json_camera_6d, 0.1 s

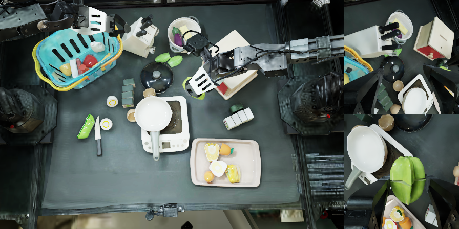R 65 -81 839, -44 19 88, 71 -53 47, 46. L -146 -237 777, 63 -15 76, 77 23 -60, 61. Camera 935, 0 -26 -97
{"right": {"position": [0.065, -0.081, 0.839], "rotation": [-0.556, -0.826, -0.097, 0.708, -0.531, 0.466], "gripper": 0.046}, "left": {"position": [-0.146, -0.237, 0.777], "rotation": [0.084, -0.960, -0.266, 0.768, 0.232, -0.597], "gripper": 0.061}}

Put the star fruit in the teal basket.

{"right": {"position": [0.038, -0.092, 0.809], "rotation": [-0.648, -0.691, -0.320, 0.480, -0.697, 0.533], "gripper": 0.000}, "left": {"position": [-0.099, -0.182, 0.750], "rotation": [-0.021, -1.000, -0.019, 0.679, 0.000, -0.734], "gripper": 0.061}}
